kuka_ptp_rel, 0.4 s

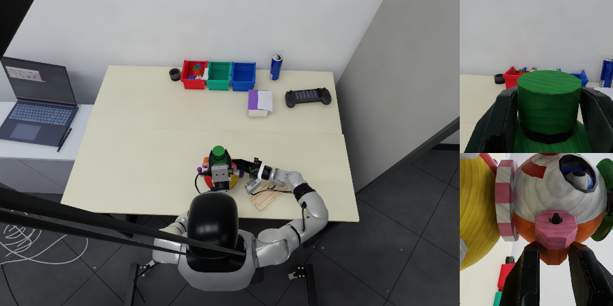R joints -52 -61 55 13 -31 -45 -23, 311 -42 178, 32 95 0, 0 0 100, 20. L joints -40 -1 -45 -37 -25 51 80, 314 14 255, 98 12 14, 12 -99 -1, 43. Camera -110 -47 1058, 47 3 -88, 2 -100 -2

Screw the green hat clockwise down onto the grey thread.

R: GRIP(0.0)
L: PTP_REL {A1 -0.07, A2 0.40, A3 0.14, A4 -0.14, A5 -0.25, A6 -0.03, A7 -0.15}
L: GRIP(0.0)
